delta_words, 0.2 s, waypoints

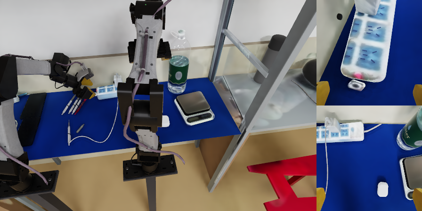R -33 390 612, -9 86 50, 98 0 18, 94. L -339 636 716, 67 69 27, 39 -3 -92, 87. Camera 708, 0 73 69, 100 0 0

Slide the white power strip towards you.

L right 7 up 8 away 5 tipaway 1 cw 1 tipright 2 close 1
